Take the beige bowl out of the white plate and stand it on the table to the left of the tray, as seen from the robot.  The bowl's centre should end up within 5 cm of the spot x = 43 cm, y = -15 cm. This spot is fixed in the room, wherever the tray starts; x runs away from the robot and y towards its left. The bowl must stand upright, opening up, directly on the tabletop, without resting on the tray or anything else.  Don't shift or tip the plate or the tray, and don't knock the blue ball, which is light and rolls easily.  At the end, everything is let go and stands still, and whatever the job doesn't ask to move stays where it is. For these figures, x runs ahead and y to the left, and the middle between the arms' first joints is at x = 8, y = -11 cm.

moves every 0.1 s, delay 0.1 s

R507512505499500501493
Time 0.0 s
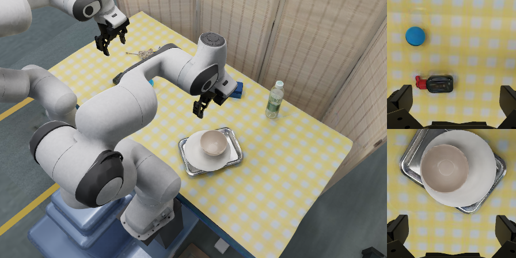C558 R513727408500600502439501421085e442643313 L417728483501600499440500420085e343643390

R514525509497500502493
R514526509497500503495
R518534510495500504489
R522538511494500505489
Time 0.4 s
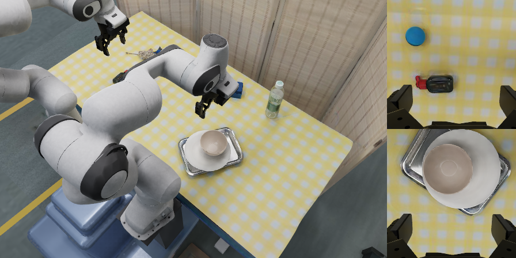C558 R516733410498600500438499421075e446640318 L417728483501600499440500420085e343643390

R526541514494500505492
R522532511495499504500
R523534511495499504490
R524536511494498504490
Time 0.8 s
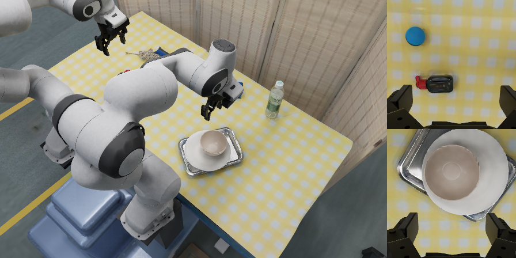C558 R520743414495600496438494422064e454636329 L417728483501600499440500420085e343643390

R526541511494498504493
R522532508495498503500
R522535508495498503490
R523538508494498503490
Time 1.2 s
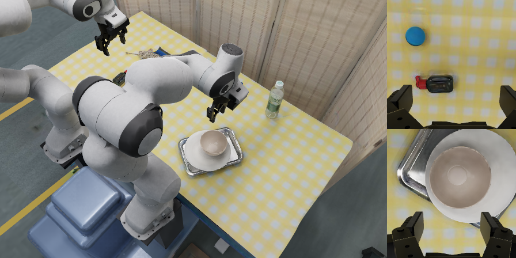C558 R524753417491599492438489423056e463635340 L417728483501600499440500420085e343643390

R524543509494498504490
R520535506495497503500
R519537505495497503494
R517536504495498503494
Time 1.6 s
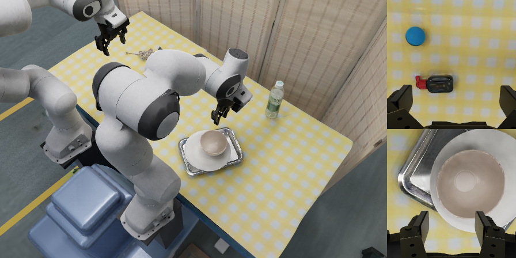C558 R528762419488599488438484423044e471635350 L417728483501600499440500420085e343643390

R516535503495498503495
R515533502495498503500
R514529502496497502500
R512525500497497502500
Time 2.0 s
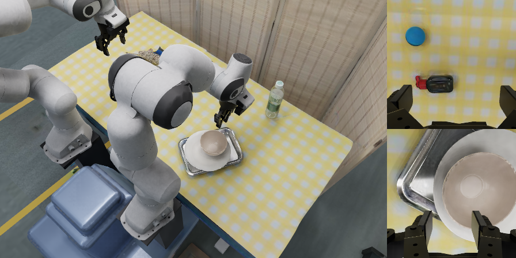C558 R530771421485598485439479424040e477637357 L417728483501600499440500420085e343643390

R510521499497497501500
R508518498498498501500
R507516497498498501500
R506515497
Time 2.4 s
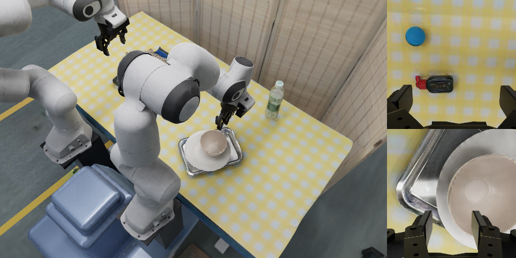C558 R531776421484597483439477424040e481639362 L417728483501600499440500420085e343643390

R506514497
R506514497
R506511497
R506508497
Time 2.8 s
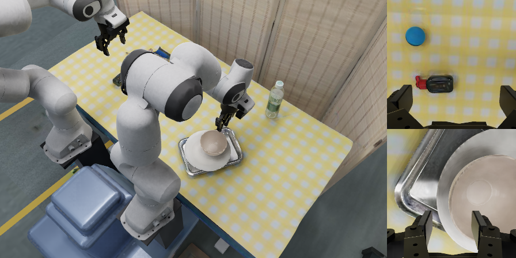C558 R531778421484597483439476424040e482639363 L417728483501600499440500420085e343643390

R506506497
R506505497
R506505497
R506505497
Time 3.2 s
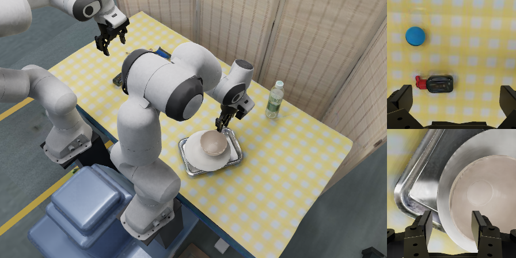C558 R531779421484597483440476424040e483640364 L417728483501600499440500420085e343643390

R505504497
R504503499
R502502500
hold
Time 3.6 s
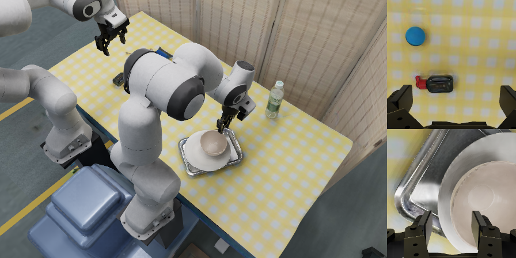C558 R533780420484597482440476423040e483640364 L417728483501600499440500420085e343643390

hold
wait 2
R498512498
R495524495
R493532493
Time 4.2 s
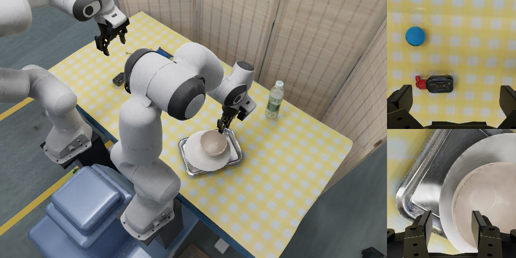C558 R533782420484597482441476423040e485641366 L417728483501600499440500420085e343643390

R491535491
R491528492
R492521494
R494511496
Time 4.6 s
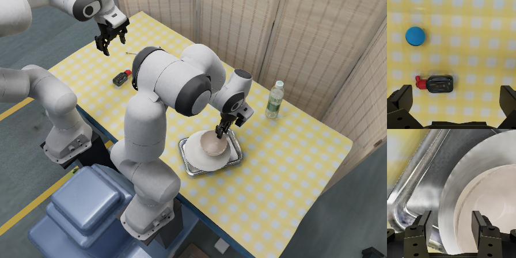C558 R532791418484597481441475423040e488643370 L417728483501600499440500420085e343643390

R495504497
R496500498
R496499498
R496499498
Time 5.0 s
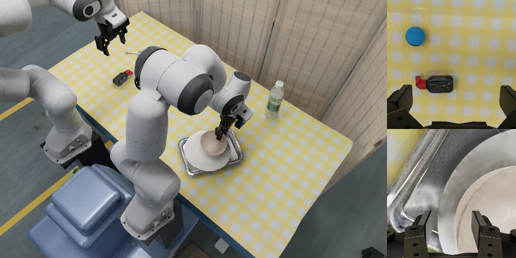C558 R531792418484597481441475423040e489644371 L417728483501600499440500420085e343643390

R495499498
R495499498
R495499498
R496499498500500500460
R496499498500500500460
R496498498500500500463
R496498498500500500472
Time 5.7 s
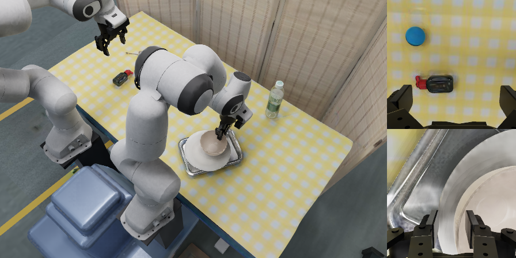C558 R531793418484597481441475423019e489644371 L417728483501600499440500420085e343643390

R496498499500500500481
R497498499500500500490
R497500499500500500494
R497501499500500500495
